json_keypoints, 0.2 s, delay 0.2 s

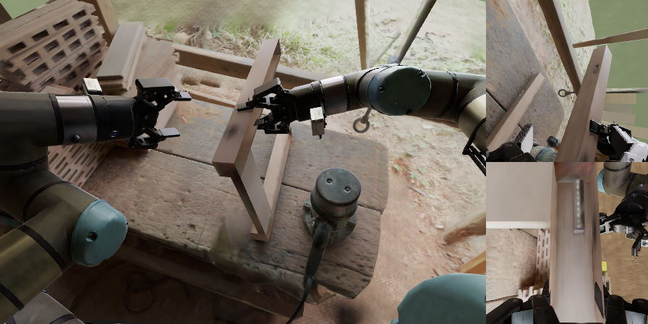R 483 22 358, -9 96 -27, 6 28 96, 51. L 437 147 398, 59 -66 -47, 25 -40 88, 88. Camera 75 -2 761, 57 4 -82, 7 -100 0
{"right": {"points": [493.6, -93.2, 391.2, 481.0, 11.8, 324.3, 485.3, 31.6, 392.1]}, "left": {"points": [367.0, 226.0, 454.5, 450.5, 124.8, 445.9, 424.1, 168.3, 351.1]}}

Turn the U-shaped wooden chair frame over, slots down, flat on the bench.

{"right": {"points": [513.5, 12.9, 382.1, 499.0, 107.1, 307.6, 502.4, 123.2, 333.8]}, "left": {"points": [313.4, 333.1, 496.7, 402.4, 241.5, 465.2, 368.3, 300.2, 381.8]}}
